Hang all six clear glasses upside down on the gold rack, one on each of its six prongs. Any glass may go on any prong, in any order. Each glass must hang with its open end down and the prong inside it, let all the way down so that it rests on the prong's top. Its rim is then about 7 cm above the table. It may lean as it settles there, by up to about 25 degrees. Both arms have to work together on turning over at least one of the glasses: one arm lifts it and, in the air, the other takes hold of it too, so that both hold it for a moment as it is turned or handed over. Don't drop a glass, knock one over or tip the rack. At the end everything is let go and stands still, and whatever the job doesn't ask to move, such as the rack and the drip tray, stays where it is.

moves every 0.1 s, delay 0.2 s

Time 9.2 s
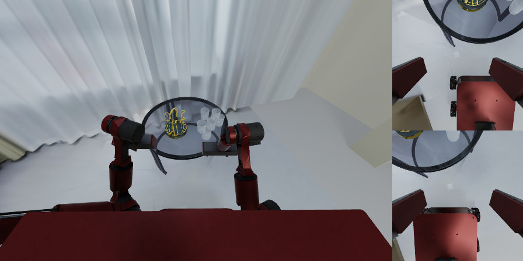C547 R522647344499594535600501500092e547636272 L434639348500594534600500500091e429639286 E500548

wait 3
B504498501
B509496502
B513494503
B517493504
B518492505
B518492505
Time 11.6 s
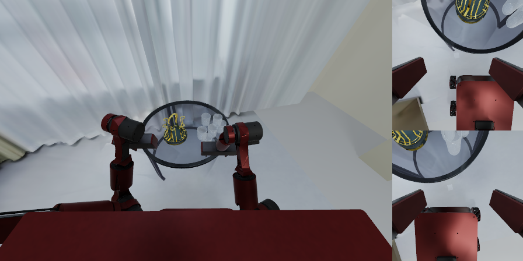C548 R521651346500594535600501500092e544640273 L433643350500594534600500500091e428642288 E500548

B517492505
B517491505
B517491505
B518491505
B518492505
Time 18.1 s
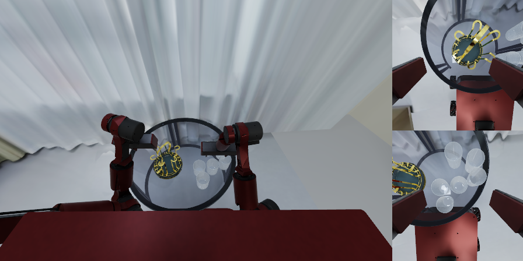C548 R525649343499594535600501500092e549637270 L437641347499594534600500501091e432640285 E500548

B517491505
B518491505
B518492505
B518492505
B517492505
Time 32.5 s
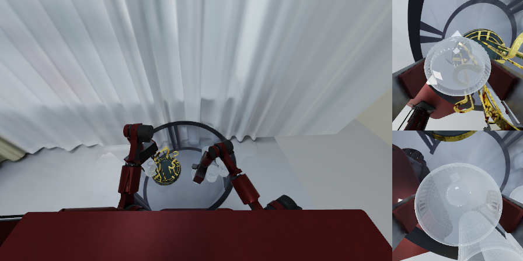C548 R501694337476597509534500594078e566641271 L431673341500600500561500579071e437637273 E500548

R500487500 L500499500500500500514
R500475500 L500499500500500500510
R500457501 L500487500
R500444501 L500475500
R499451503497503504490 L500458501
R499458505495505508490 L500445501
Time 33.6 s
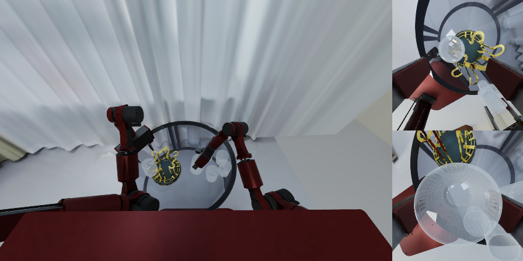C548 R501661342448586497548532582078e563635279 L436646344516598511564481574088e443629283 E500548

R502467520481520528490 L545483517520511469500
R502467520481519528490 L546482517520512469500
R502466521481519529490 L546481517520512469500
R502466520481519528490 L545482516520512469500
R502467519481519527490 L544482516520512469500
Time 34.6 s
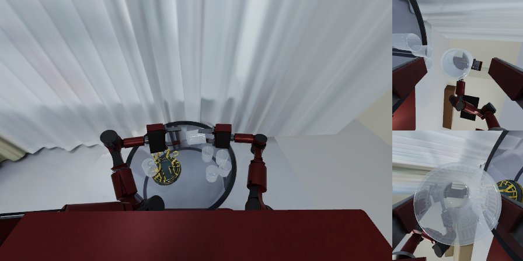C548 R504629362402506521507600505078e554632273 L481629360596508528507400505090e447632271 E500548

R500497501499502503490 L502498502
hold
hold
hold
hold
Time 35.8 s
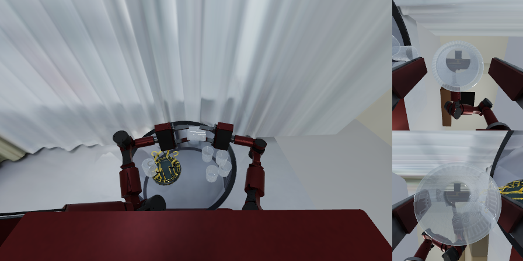C548 R504627363403500525500600500078e551632270 L492627362597501526501400501090e450631271 E500548

L502500499500500500465
L500500500500500500485
L500500500500500500485
L500499500500500500485
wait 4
R500499500500500500514
R500499500500500500514
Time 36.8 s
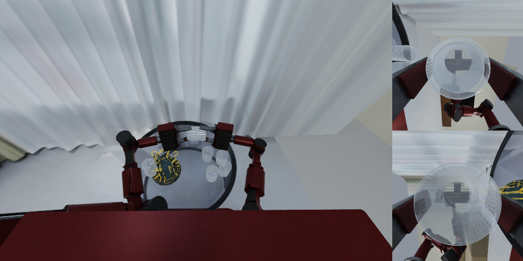C548 R504627363403500525500600500078e551632270 L493627362597501526501400501071e451630271 E500548

R500500500500500500505
hold
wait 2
R506500500
R513500500
R521500500 L498500501
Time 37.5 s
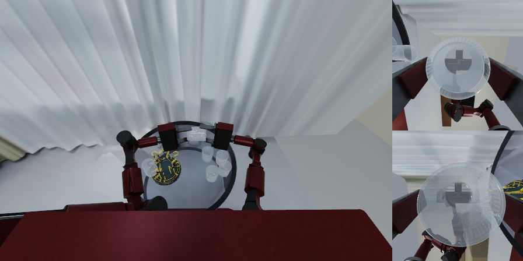C548 R505627363403500526500600500092e552632271 L494628362597501526501400502071e451630271 E500548

R527500500 L495501502500500502490
R524506498498502494500 L483505508498502512490
R519512495496504488500 L473508513497504521490
R511525489492507479500 L462509519496505530490
R505535485489510471500 L455510522495506536490
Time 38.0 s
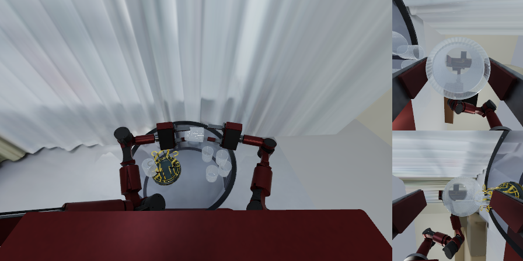C548 R517629363405508529508600497092e555635269 L487630365596518523517402504071e444629279 E500548

R505541482489512467500 L451511524495507539490
R506543480489513465500 L451510524495507539490
R506543479488513465500 L450510525495507539490
R506543479488512465500 L450509525495507539490
R506543480488512466500 L454508522495506537490
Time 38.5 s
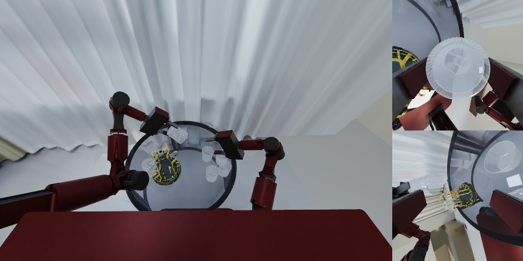C548 R520651353436567538559574469092e551637258 L463637376563578506577437507071e426618303 E500548

R506542479488512465500 L457508520495506536490
R506539481488512467500 L470509513497504526490
R506537482488511467500 L482508506498503517490
R504526486491508474500 L494508500499502509490
R503518490494506482500 L501507497
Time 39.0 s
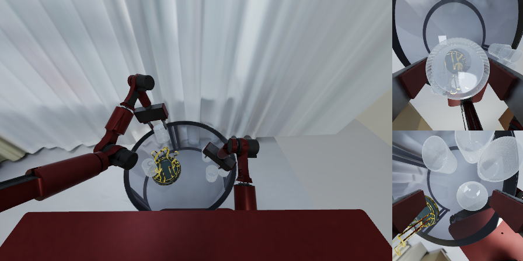C548 R524674342499597526578517440092e543634254 L444643384513599494599487501071e418602318 E500548

R501508496497503491500 L501505498
R501502499499500497500 L501502499
hold
hold
hold
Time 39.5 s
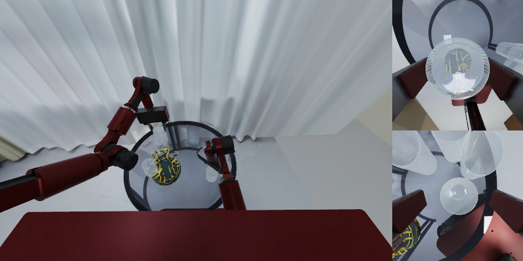C548 R524678340516597520576501436092e540632256 L444645383510599494599490500071e418602318 E500548

hold
R501503499 L501502499
R502505499 L502505498
R502510499 L505509496
R501514499 L506511494500499500490
R501516499 L507512492
R500517500 L507513492499500499490
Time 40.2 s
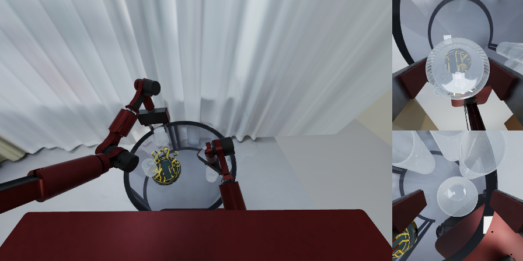C548 R525682339516597520577500436092e541633255 L446648381510599494599490501071e419604316 E500548

R500518500 L506512492
R501518499 L505510493499500498490
R501517499 L504508495
R500515500 L503506496500500499490
R500510500 L503506496502500499490
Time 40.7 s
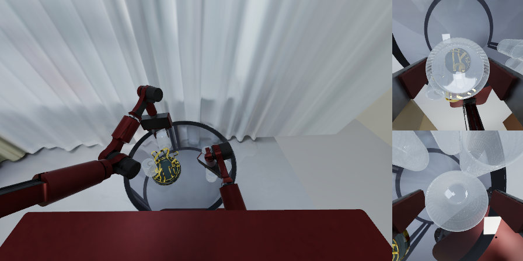C548 R525691339516597520577500436092e543634254 L449654378512599493599488501071e420610313 E500548

R500505500 L503506497
R500502500500501499468 L503507496504499500490
R500500500500501499468 L502508495506499501490
R500500500500500500483 L503511493505500501490
R500500500500500500483 L503512494504499501490
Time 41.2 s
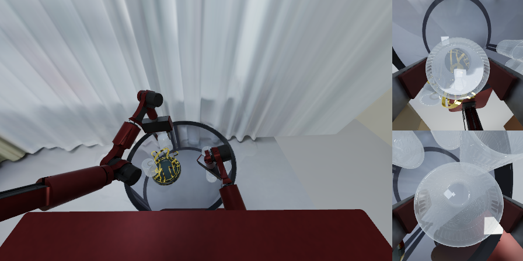C548 R525694339517597520576500435078e544635254 L450657376513599499599487501071e421616308 E500548

R500499500500500500482 L501514494505499502490
R500499500 L500515494505500502490
L501515495506499502490
L500515495506499503490
L501515495507500504490
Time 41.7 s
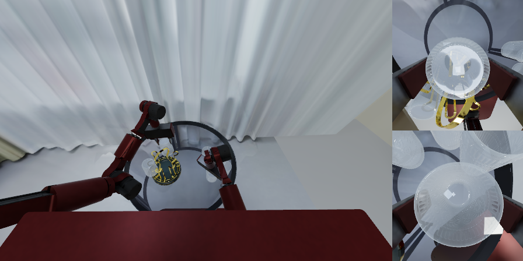C548 R525694339517597520576500435078e544635254 L451664373510599509600490501071e421625300 E500548

L501515497507499504490
L501513498507499504490
L501511498507500505490
L501508498506500504490
L500506498504500503490
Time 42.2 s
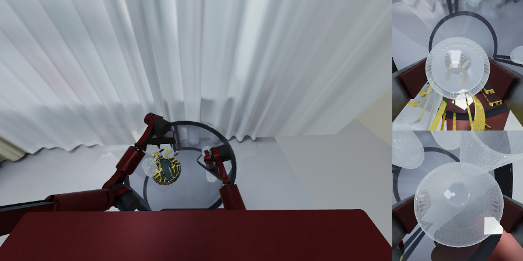C548 R525694339517597520576500435078e544635254 L452671372502597522600498501071e420632292 E500548

L499502500
L500500500
hold
hold
R500487500 L500500500500500500514
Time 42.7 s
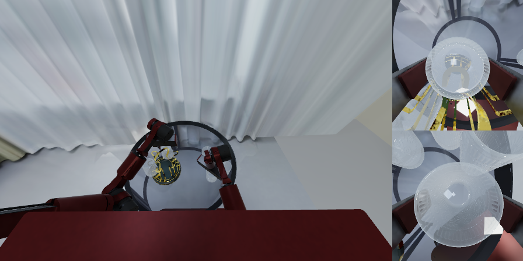C548 R525694339517597520576500435078e543634254 L452673371499597526600501501071e420634289 E500548

R500475500 L500500500500500500510
R499458501 L500487500
R499445501 L500474500
R497448502502498506490 L501457501
R495458501504496511490 L501446500500500499500
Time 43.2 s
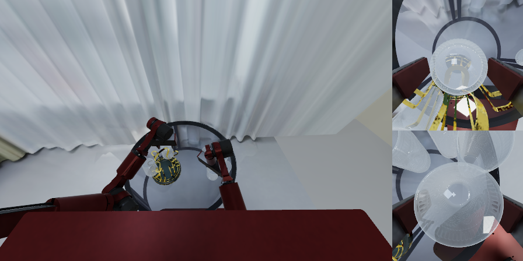C548 R525678339517597519576499435078e541633254 L452668371499596526600501501081e421633291 E500548

R491467503507494519490 L506452497500500492500
R487472504509491526490 L510460493500501485500
R485471505511489530490 L517473485500501475509
R484468505512489532490 L523482480500500466509
R485466505512489533490 L526484477500500462500
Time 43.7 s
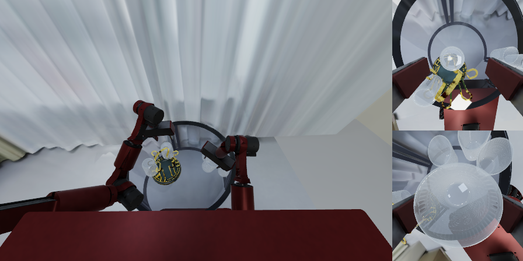C548 R519659341476591532578538450078e541633252 L456645368521594526598479501088e426629292 E500548

R484465505512489534490 L528483474500500461500
R484465505511489533490 L529483474500500461500
R485464505511488533490 L529482474499501461500
R485464505512488533490 L527482474499501461500
R486466504512489533490 L526481474500500461500
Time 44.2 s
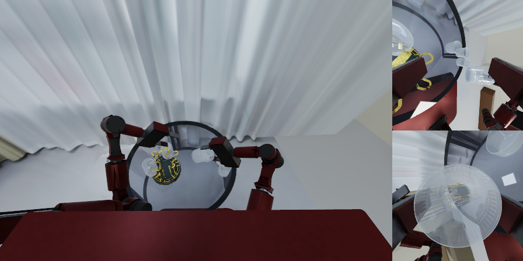C548 R510641344422550537545587479078e545636249 L471636355578557525559419500090e435637275 E500548

R488471504510490529490 L523484477499500464500
R491476503508492524490 L519487481499500468500
R495485502505495514490 L512491488500500480500
R498493501502498506490 L505496494500500491500
R499496501501499503490 L502498498500500496500
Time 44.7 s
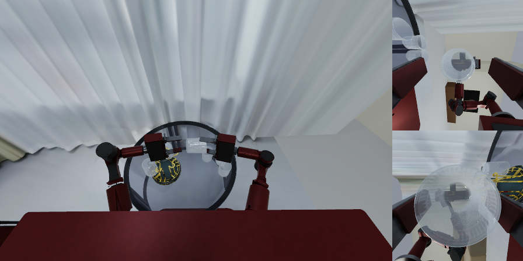C548 R504628346404503527503600499078e547636253 L482628345597504525504400501090e444640258 E500548

hold
hold
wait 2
L506499500
L511498501
L517498501500499500500
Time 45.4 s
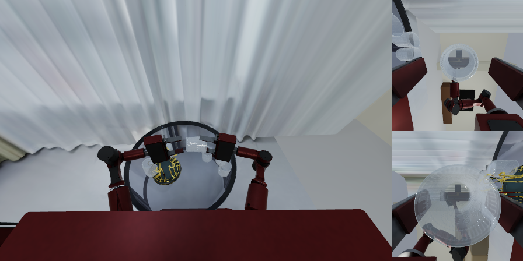C548 R504627346403500526501600500078e547635254 L483627344597500526500400500090e446639256 E500548

L522499501
L519499501
L514499500
L507500500500500500465
L502500500500500500465
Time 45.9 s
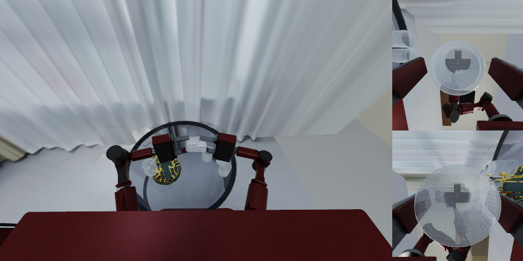C548 R504627346403500526501600500078e547635254 L492626345596500526500400500090e451637254 E500548

L500500500500500500485
L500499500500500500485
L500499500500500500485
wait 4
R500500500500500500514
R500500500500500500514
R500500500500500500505
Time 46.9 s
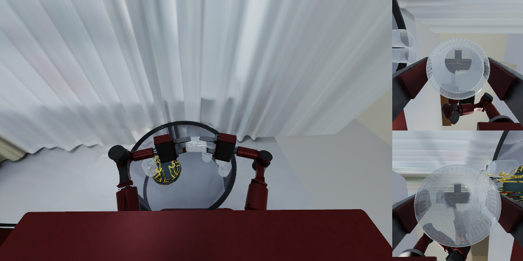C548 R504627346403500526500600500086e547635254 L493627345596501526500400501071e452636254 E500548

hold
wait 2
R507499500
R513499500
R520501500 L498500500500499501490
R527501500 L496501499500499502490
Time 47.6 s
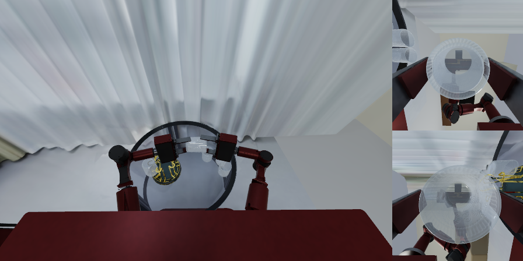C548 R507627346403500526500600501092e549636255 L493627345596501526500400501071e452636254 E500548

R526505501500500495500 L489504496498498511490
R522510501500500490500 L481506494496497519490
R519520501500500481500 L473509492494495527490
R518530502500500473500 L467509490493493534490
R519536502500500469500 L464508490494492537490
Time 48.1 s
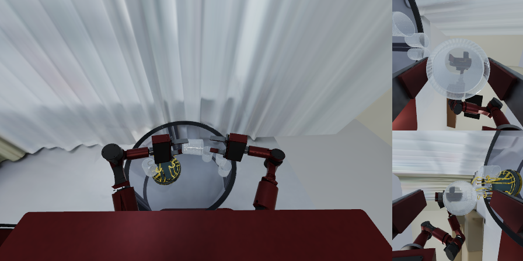C548 R519632346405515526516599500092e557640258 L485630342591528530527404508071e451636256 E500548

R522540502500501467500 L463508490493493538490
R523541503500501466500 L462508490493493538490
R522540503500500466500 L462508490493492537490
R523540503501500466500 L462507490493492537490
R523540502500500466500 L463507490493493538490
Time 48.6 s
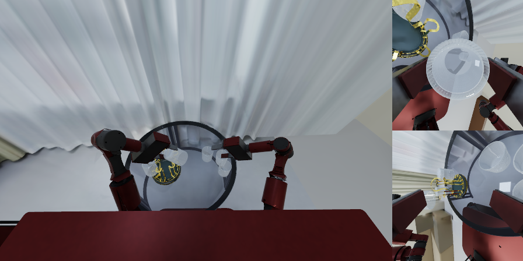C548 R530653347431568526570571500092e568644262 L465635336546583532580446526071e449635267 E500548

R523540502500500466500 L468508493494494534490
R523538503500500467500 L474510494495495528490
R520533503500500470500 L483510497497496518490
R516526502501500474500 L492510499498498508490
R511517501500500482500 L497508501499499503490e503502492
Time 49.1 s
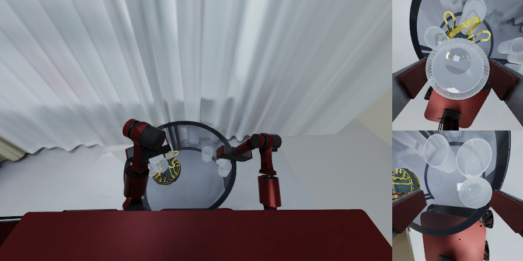C548 R541673348482595526598518500092e573645265 L450640332492597523592498538071e443635275 E500548

R506509501500500490500 L499507501e505502491
R502503501500500496500 L500504500
hold
hold
hold
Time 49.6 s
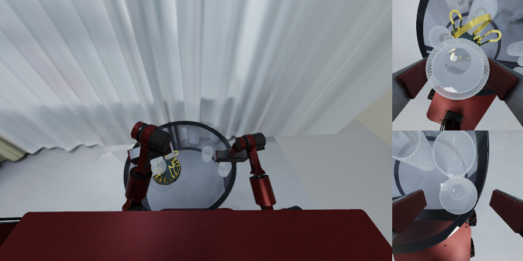C548 R544678349500597526600500500092e573645267 L450643332489597523592501539071e443636273 E500548

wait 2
R501502499 L499501501
R502505499 L498503501501500499490
R501510500 L498508501
R501514500 L498511501
R500516500 L498514502
R500517500 L499516502
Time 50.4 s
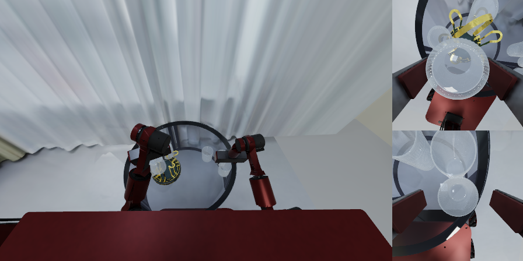C548 R545682349500597526600500500092e574645265 L449646333490597524592500539071e442637271 E500548

R500518499 L499519501499500499490e498506487
R500517499 L499521501
R500516499 L499524500498500498490
R501515500 L499526499498500497490
R500509500 L498527498499499497490
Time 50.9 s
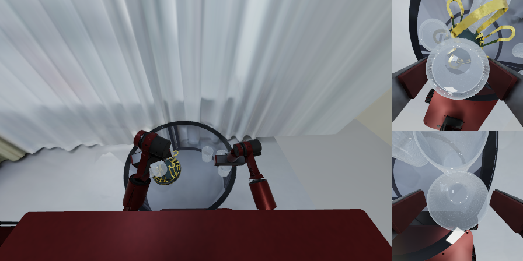C548 R545691349500597526600500500092e575646263 L448656334492597522592499539071e439641265 E500548

R500505500 L498527496
R500502500500499500468 L498524495500500501490
R500500500500500500468 L498521495501500502490
R500499500500500500483 L498516496502500503490
R500499500500500500483 L498511496502500503490
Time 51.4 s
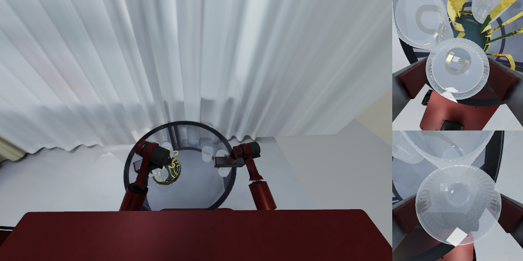C548 R545694349500597526600500500078e576647262 L447670332493597522592498539071e435645257 E500548

R500500500500500500483 L499505497
hold
hold
hold
R500487500 L500499500500500500514
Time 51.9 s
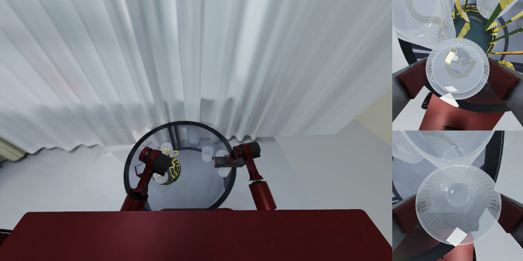C548 R545694349500597526600500500078e575647262 L447673331491597524592499539071e434647254 E500548

R500474500 L500500500500500500510
R500458500 L500487500
R499445501 L500474500
R496451501500500505490 L500458501
R493460500501500510490 L501446501
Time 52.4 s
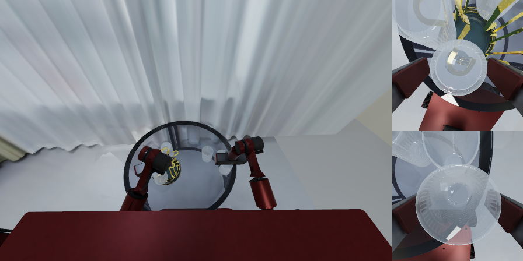C548 R545678348500597526600500500078e574645265 L447668331490597524592499540081e435645257 E500548

R485468499501500518490 L506450504501502493500
R478473499500500525490 L510460505501504487500
R473472499500500530490 L519473507502508478509
R470468499500500532490 L526482510503511469509
R469468498500500532490 L529484510502511465500
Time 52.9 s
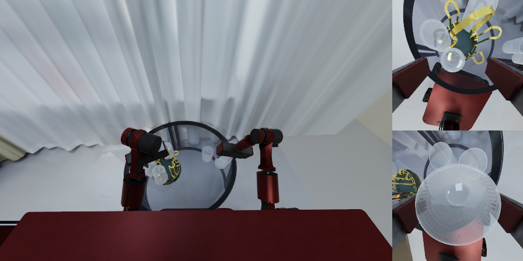C548 R536660348465590526593536500078e569642268 L451646333511596525593481533088e443638268 E500548

R468467498500501533490 L532482511502512463500
R469468497500500533490 L532482511503512463500
R469466497500500534490 L532480511503511463500
R470466498500501533490 L531480511502512463500
R470466498500500533490 L531479512502512462500
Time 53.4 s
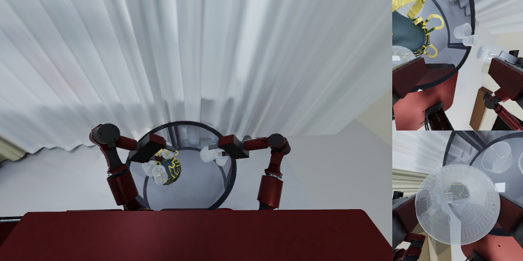C548 R520643347419553526555584500078e560640261 L468637338574565519564424512090e449633270 E500548

R473469498499500531490 L527480511503511464500
R477473498499500528490 L525483509502511466500
R483480498500500521490 L517487507501508474500
R489487499500500513490 L510491505501505483500
R495494500500500506490 L506496502501503492500
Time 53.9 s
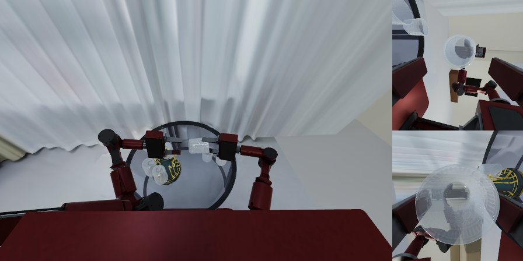C548 R507629346404506526506600500078e550637255 L483628343600508502508400501090e446631273 E500548

R498498500 L502498501
hold
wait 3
L506499500
L512499500
L518499501
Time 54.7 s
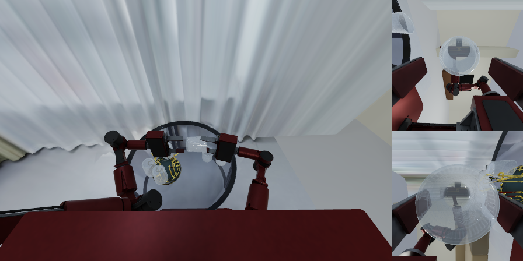C548 R505627346404501526501600500078e547636254 L485627344600501500501400500090e446631274 E500548

L521499501
L518499500
L513500500
L507500500500500500465
L502500500500500500465
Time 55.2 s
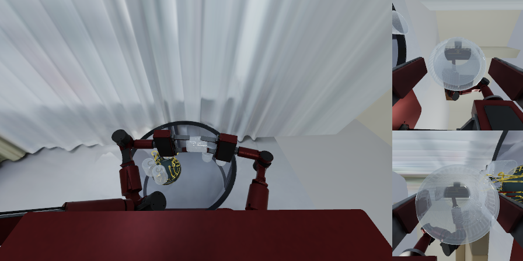C548 R505627346404501526501600500078e547636254 L493627344600501500501400500090e450629273 E500548

L500500500500500500485
L500500500500500500485
L500500500500500500485
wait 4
R500500500500500500515
R500499500500500500515
R500499500500500500505
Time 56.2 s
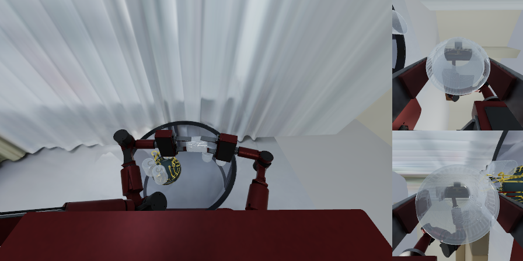C548 R505627346404500526500600500087e547636254 L494627344600501500501400500070e451629273 E500548

hold
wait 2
R506500500
R513500500
R522500500 L499500500499500501490
R527500500 L499500501
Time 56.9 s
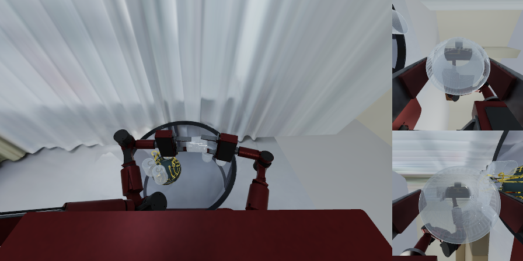C548 R507627346404500527500600500092e549637255 L494627344600501500501400500071e451629273 E500548

R525505502502499496500 L496503504497497509490
R521509504503497492500 L492505507494494517490
R517518508506494483500 L488507510492491525490
R514526511508492476500 L485509513490489532490
R516533515510490472500 L484508514489488534490
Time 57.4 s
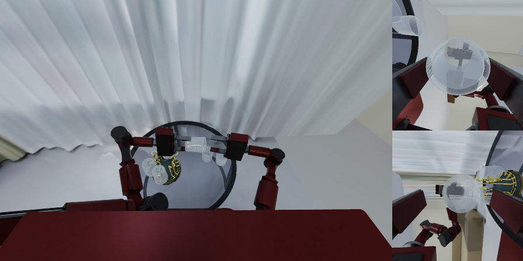C548 R519631347403512522513599505092e560639262 L490630347597525507524404510071e453627274 E500548

R519538517511489470500 L483508514489487535490
R520539518511489468500 L483508514489487536490
R520539517511489468500 L483507514489488535490
R521538518511490469500 L481507514489488535490
R520537519511490470500 L480508514489487536490
